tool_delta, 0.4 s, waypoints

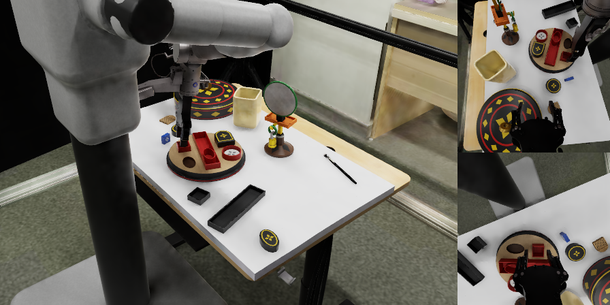R -134 718 1164, -14 99 -8, -28 4 96, 50. L -116 674 1385, 30 85 -43, -83 1 -56, 70. Camera 783, 0 55 83, 100 0 0

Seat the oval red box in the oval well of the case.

R475475472498506501514 L507532528498499500501
